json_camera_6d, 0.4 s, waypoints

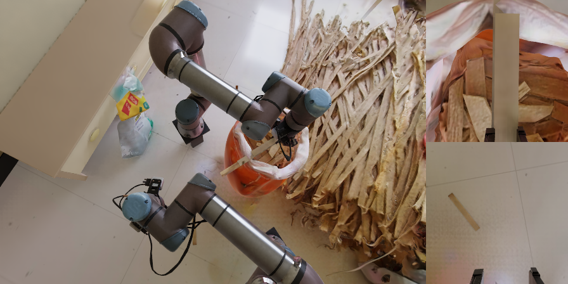R -208 255 882, 0 26 97, -81 -56 15, 46. L 267 -15 911, -11 34 94, -54 -81 23, 23. Camera 1490, 0 -26 -97
{"right": {"position": [-0.208, 0.255, 0.882], "rotation": [-0.581, 0.786, -0.211, -0.814, -0.561, 0.151], "gripper": 0.046}, "left": {"position": [0.267, -0.015, 0.911], "rotation": [-0.835, 0.479, -0.271, -0.539, -0.810, 0.228], "gripper": 0.023}}

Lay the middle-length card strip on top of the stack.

{"right": {"position": [-0.208, 0.255, 0.882], "rotation": [-0.581, 0.786, -0.211, -0.814, -0.561, 0.152], "gripper": 0.046}, "left": {"position": [0.267, -0.011, 0.913], "rotation": [-0.834, 0.479, -0.273, -0.540, -0.810, 0.229], "gripper": 0.000}}
